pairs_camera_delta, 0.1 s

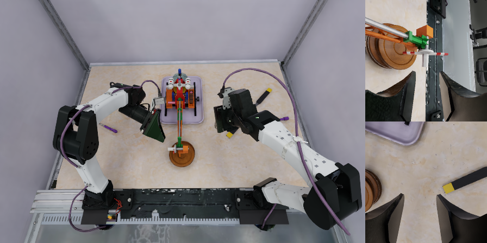R 161 8 815, -30 -12 95, 93 -27 26, 50. L -80 61 779, 87 48 9, -1 19 -98, 36. Camera 855, -2 -49 -87

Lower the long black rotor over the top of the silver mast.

R: position x=+34 y=-12 z=+22 rotation rx=-1.6 ry=+10.5 rz=+13.6 grip=+1
